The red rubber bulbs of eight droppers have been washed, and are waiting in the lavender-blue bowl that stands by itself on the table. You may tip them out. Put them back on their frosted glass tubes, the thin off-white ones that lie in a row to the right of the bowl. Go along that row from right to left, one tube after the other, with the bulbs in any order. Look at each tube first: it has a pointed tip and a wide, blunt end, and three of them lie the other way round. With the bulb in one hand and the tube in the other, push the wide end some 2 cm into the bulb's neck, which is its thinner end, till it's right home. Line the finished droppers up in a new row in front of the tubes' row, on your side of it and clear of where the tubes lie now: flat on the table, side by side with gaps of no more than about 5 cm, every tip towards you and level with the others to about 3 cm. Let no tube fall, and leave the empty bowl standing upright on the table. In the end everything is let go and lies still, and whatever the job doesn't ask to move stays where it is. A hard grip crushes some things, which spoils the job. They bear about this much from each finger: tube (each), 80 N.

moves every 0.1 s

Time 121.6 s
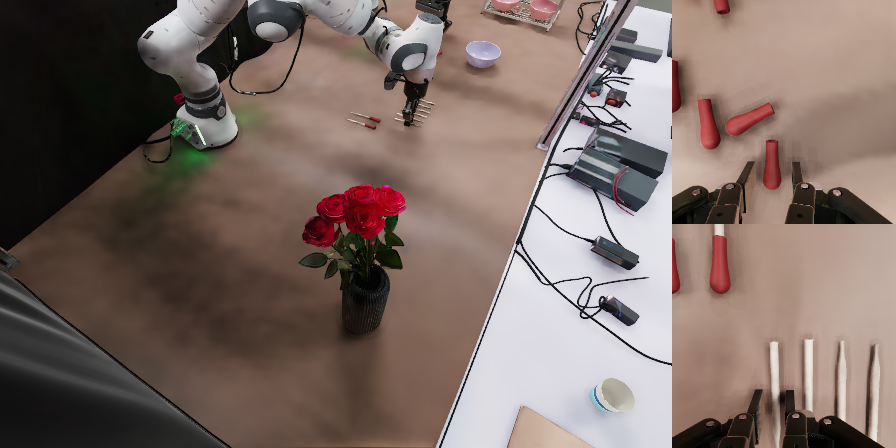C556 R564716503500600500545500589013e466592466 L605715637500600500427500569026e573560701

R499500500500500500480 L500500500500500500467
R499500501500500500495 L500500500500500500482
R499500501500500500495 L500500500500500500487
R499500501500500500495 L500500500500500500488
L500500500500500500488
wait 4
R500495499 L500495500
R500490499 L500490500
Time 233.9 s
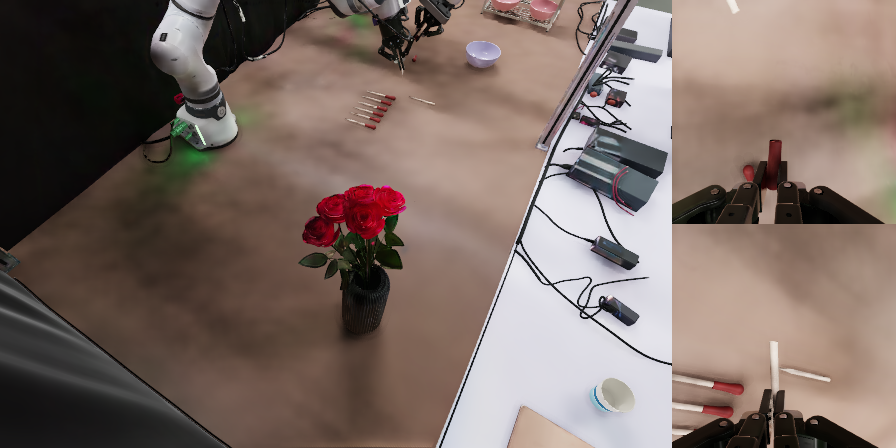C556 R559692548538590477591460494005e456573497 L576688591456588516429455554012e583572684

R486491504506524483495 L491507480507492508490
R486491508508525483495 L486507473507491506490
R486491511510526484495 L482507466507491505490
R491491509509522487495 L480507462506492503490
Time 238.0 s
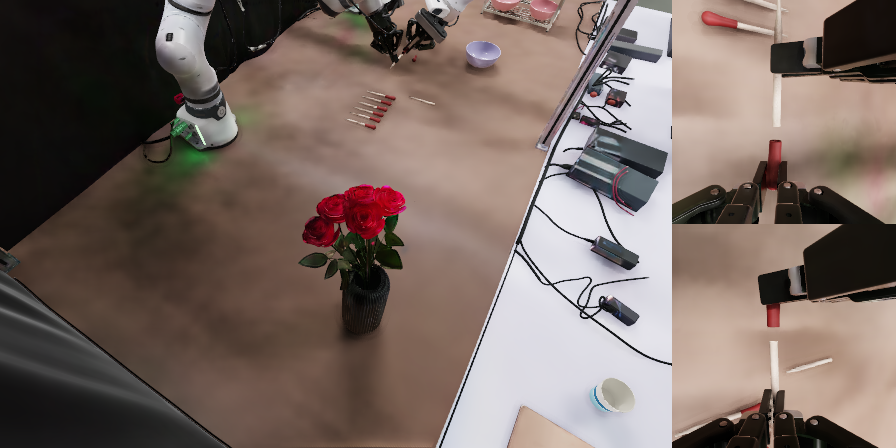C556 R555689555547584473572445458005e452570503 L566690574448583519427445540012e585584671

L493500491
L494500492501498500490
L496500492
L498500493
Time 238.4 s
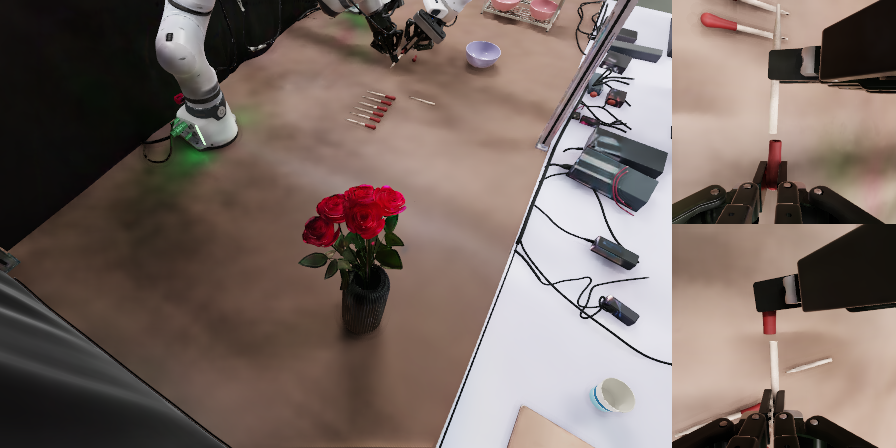C556 R555689555547584473572445458005e452570503 L564690574448583519426445538012e585584670

L499500493
L499500493
L499500493
L499500493
L499501494
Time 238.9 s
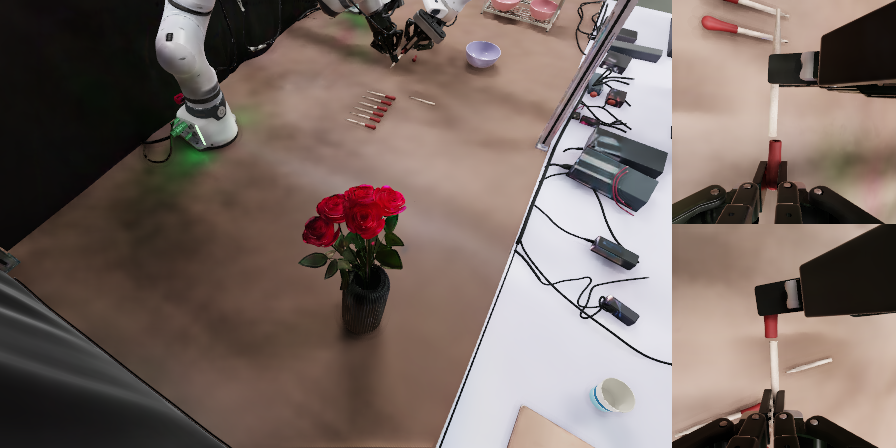C556 R555689555547584473572445458005e452570503 L564689573449584519425446538012e585584670

L500502496
L500502498
L500502499
hold
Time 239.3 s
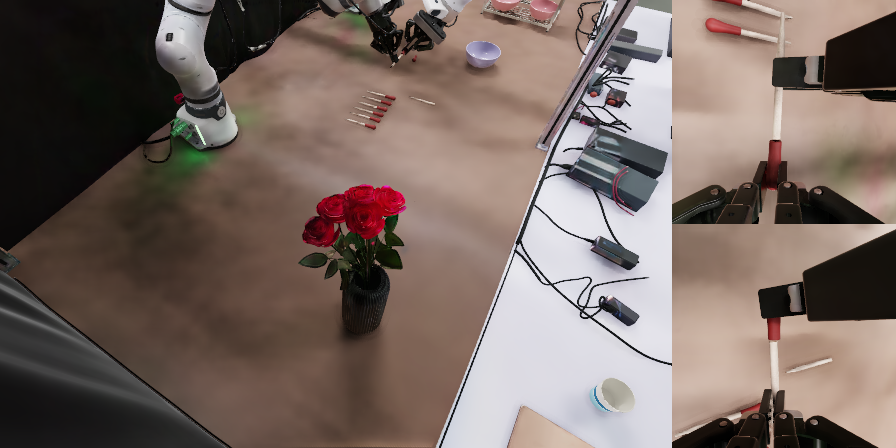C556 R555689555547584473572445458005e452570503 L565690572449584519425446538012e584585669

L498501499
L498500499
L498499500
L498498500
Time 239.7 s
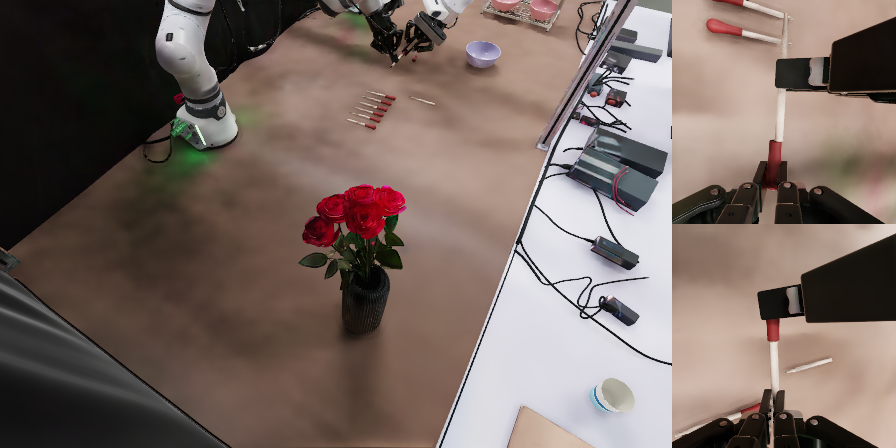C556 R555689555547584473572445458005e452570503 L564690572448584519425445538012e585585669

L498498501
L498497501
L498498501
L499498501
L499498500
L499498500
hold
L499498500
L499498500
L499498500
L500498500
hold
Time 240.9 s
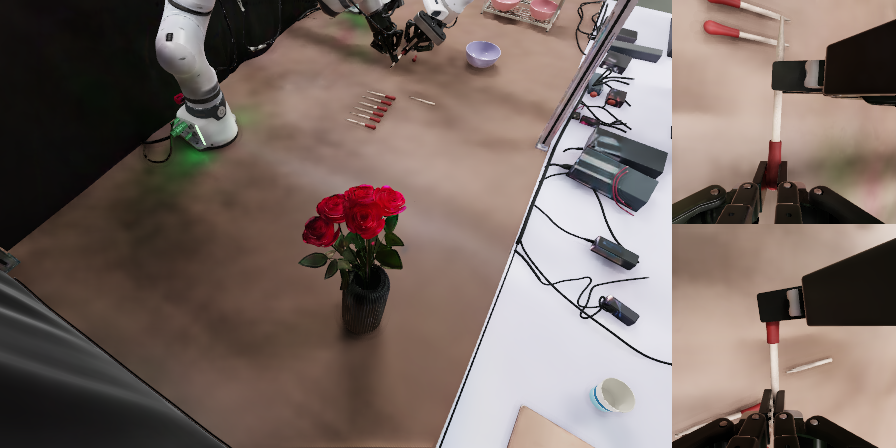C556 R555689555547584473572445458005e452570503 L564690572448583519426445538012e585585669

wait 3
L501499500
L500499500
L500499499
L499500498
L498500497
L498500495
L496500493
L495500491
L493500488
L491501485
L489501481
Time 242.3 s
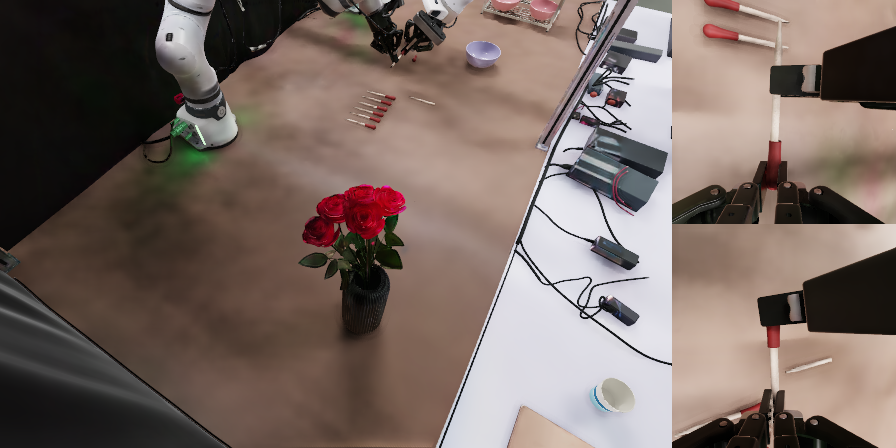C556 R555689555547584473572446458005e452570503 L563689571448583519426445538012e584586668

L487501478
L486501477
L485500476
L487500479
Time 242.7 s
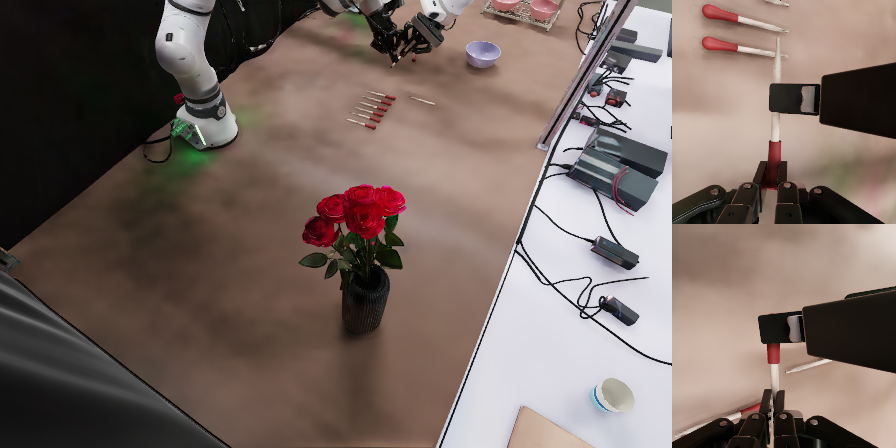C556 R555689554547584473572446458005e452570503 L562690568448583519426445539012e583587666

L488500481
L490500484
L491500485
R499500502 L490501486
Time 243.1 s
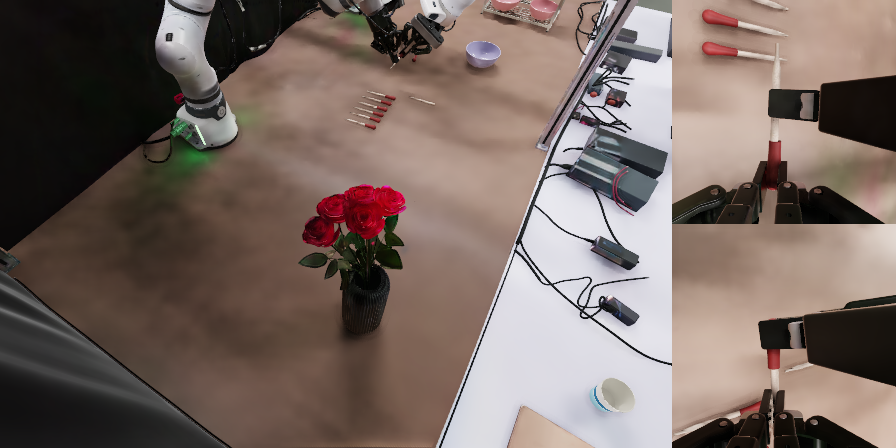C556 R555689554547584472572445458005e452570503 L561689567448583520426445539012e583588665

R499500503 L490501486
R499500503 L490501486
R499500503 L490501486
R499500503 L490501486
R499500503 L490501487
R499500503 L492501489500498499524
R499500503 L493501492500498499524
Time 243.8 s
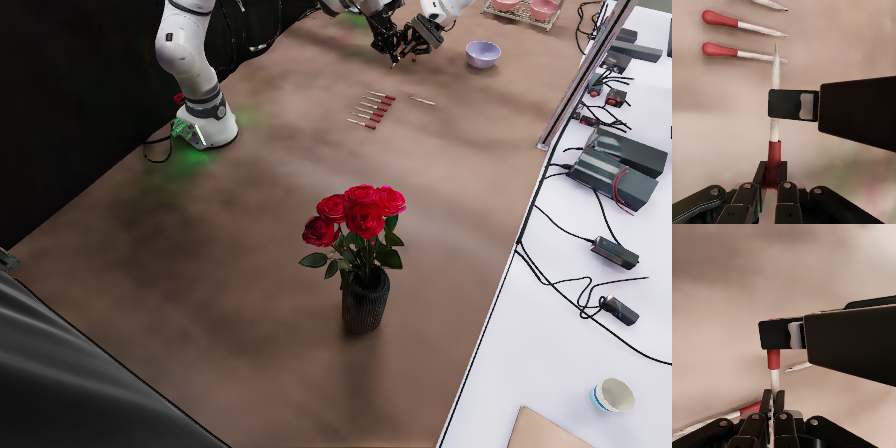C556 R555689554547584472572445458005e452570503 L561689566448583520427445539018e583588665

R499500503 L501500506500498499524
R500500502 L511501522500498499513
R500500501502502500495 L523502542501497498500
R499500500504505500495 L531501558501497498500
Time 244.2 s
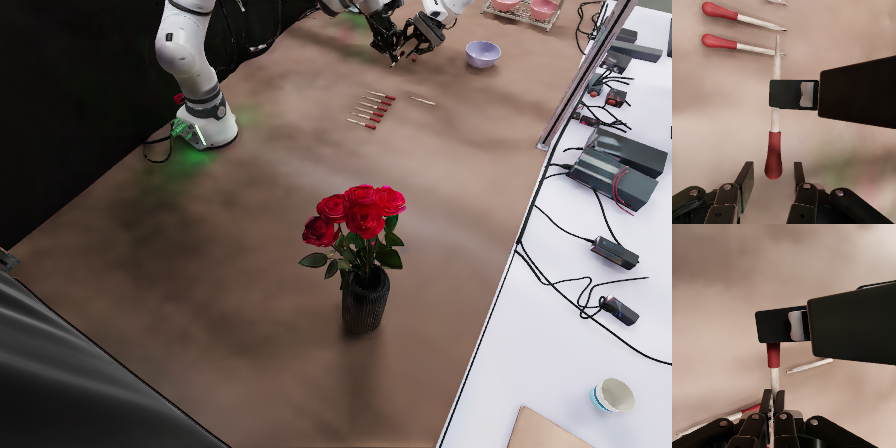C556 R555689555547584473572446457005e452570503 L564689571447583520426444538036e584586668

R496500499511516501495 L534500566502494496500
R493500497518526501495 L533500568504491494500
R489501496526540503495 L524501556508484491500
R486501495531550505495 L515501543511478488500
